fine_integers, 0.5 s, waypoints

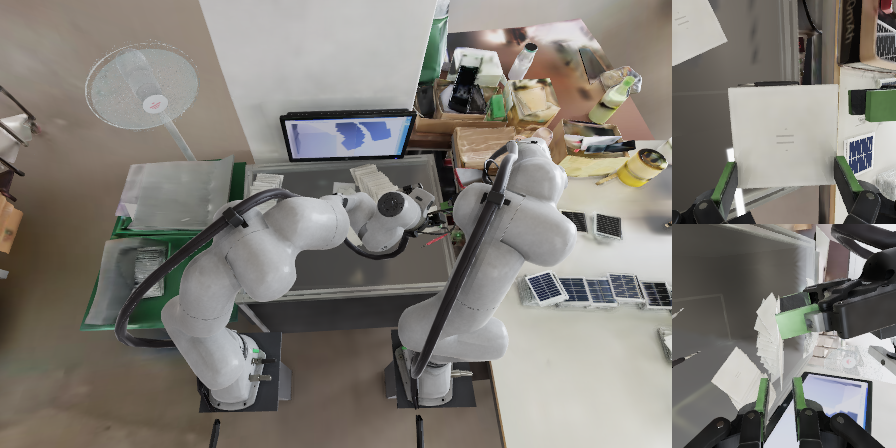R 428 -392 201, -1 88 -47, 0 47 88, 25. L 373 -328 164, 22 -47 -86, 2 -88 48, 89. Camera -166 -30 1246, 46 0 -89, -2 -100 -1
42828,-39249,20124,122,-26824,-16122,2525,37296,-32782,16406,26249,1020,2890,8906

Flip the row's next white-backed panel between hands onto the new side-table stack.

42826,-35838,18185,9,-26773,-16237,2500,37286,-32812,16401,26247,1016,2889,7932
